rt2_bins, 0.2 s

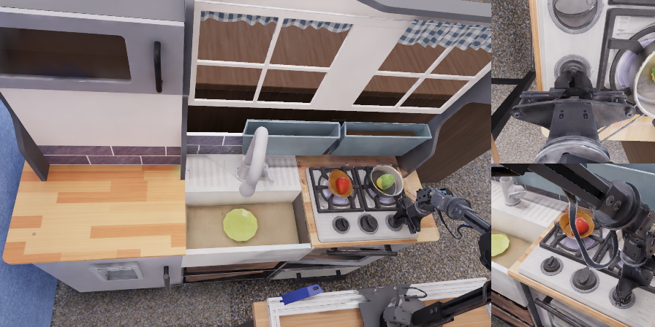R 250 -92 27, 0 -1 -100, 100 5 0, 8. Camera -11 497 814, 47 -19 -86, -8 -98 18

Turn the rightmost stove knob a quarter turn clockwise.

0 129 128 128 128 128 127 255
